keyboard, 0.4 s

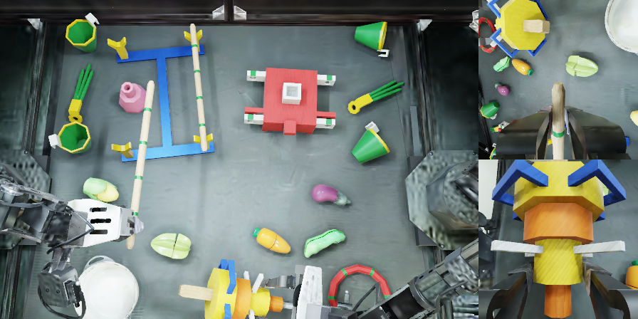R 41 832 -46, -71 70 11, 15 0 99, 48. L -167 703 76, 48 88 -3, -88 48 5, 9. Camera 908, 0 97 26, 100 0 0

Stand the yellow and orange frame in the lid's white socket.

R> r2 x44 L> x9
